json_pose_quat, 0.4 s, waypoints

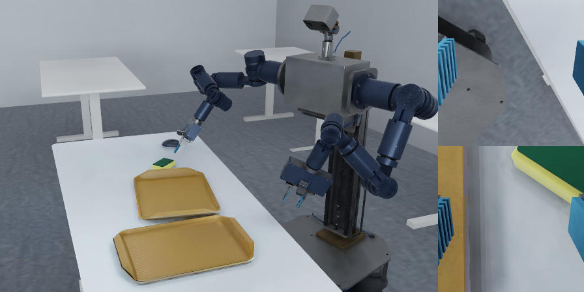R 479 -484 104, 57 -17 -80, -49 -85 -17, 48. L 462 192 110, 6 -42 -91, 61 -71 37, 48. Base. Head 0 52. Camera 1634 1181 870, -61 -72 -34, -76 64 0
{"right": {"position": [0.479, -0.484, 0.104], "rotation": [0.001, -0.910, 0.269, -0.314], "gripper": 0.048}, "left": {"position": [0.462, 0.192, 0.110], "rotation": [0.213, 0.923, 0.318, -0.041], "gripper": 0.048}, "base": [0.000, 0.000, 0.000], "head": [0.000, 0.908]}

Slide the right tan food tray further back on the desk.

{"right": {"rotation": [0.001, -0.909, 0.266, -0.321]}, "left": {"rotation": [0.214, 0.922, 0.320, -0.041], "gripper": 0.047}, "base": [0.019, -0.004, 0.022], "head": [0.000, 0.902]}
